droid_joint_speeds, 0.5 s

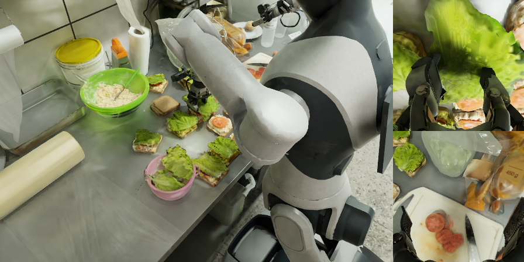R joints -76 -46 124 -107 -22 -26 79, 460 -446 252, 78 32 -53, 37 -93 -1, 121. L joints 153 102 -132 -71 -81 38 -32, 430 -39 54, 9 1 -100, -12 -99 -2, 47. Camera -176 673 872, 46 -53 -72, -76 -65 -1

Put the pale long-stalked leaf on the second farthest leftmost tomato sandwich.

[0.00, 0.00, 0.00, 0.00, 0.00, 0.00, 0.00, 0.00, 0.00, -0.02, -0.04, -0.01, 0.02, 0.03, 0.00, 0.45]
